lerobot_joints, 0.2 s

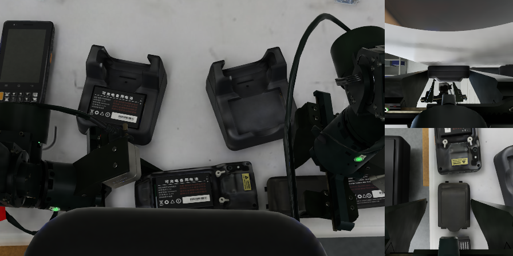R joints 11 126 80 -42 -22 99, 376 -112 47, -5 37 -93, 100 4 -3, 63. L joints -5 136 61 7 60 66, 374 62 15, 11 -89 -45, 99 12 1, 68. Camera -9 4 849, 50 1 -87, 2 -100 0
{"right_j1.pos": 10.5, "right_j2.pos": 126.1, "right_j3.pos": 79.9, "right_j4.pos": -42.2, "right_j5.pos": -22.0, "right_j6.pos": 98.7, "right_grip.pos": 75, "left_j1.pos": -4.7, "left_j2.pos": 136.0, "left_j3.pos": 60.9, "left_j4.pos": 7.0, "left_j5.pos": 60.3, "left_j6.pos": 65.6, "left_grip.pos": 81}

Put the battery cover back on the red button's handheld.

{"right_j1.pos": 9.9, "right_j2.pos": 126.9, "right_j3.pos": 79.0, "right_j4.pos": -38.7, "right_j5.pos": -22.8, "right_j6.pos": 97.8, "right_grip.pos": 77, "left_j1.pos": -4.7, "left_j2.pos": 136.0, "left_j3.pos": 60.9, "left_j4.pos": 7.0, "left_j5.pos": 60.3, "left_j6.pos": 65.6, "left_grip.pos": 32}
